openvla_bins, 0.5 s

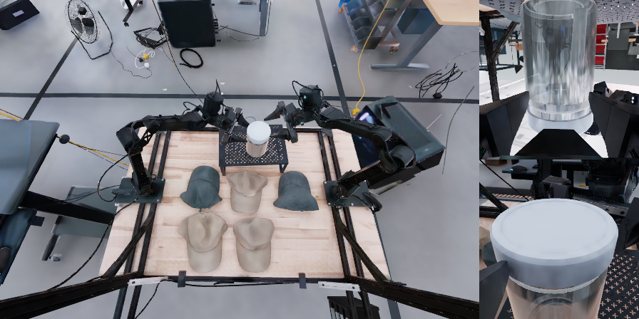R 124 -132 781, -95 29 15, -20 -88 43, 80. L 33 -111 812, 92 40 3, 35 -85 40, 69. Camera 927, 0 -43 -90

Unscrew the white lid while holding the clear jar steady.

125 135 123 128 128 128 255 128 128 128 128 128 128 217
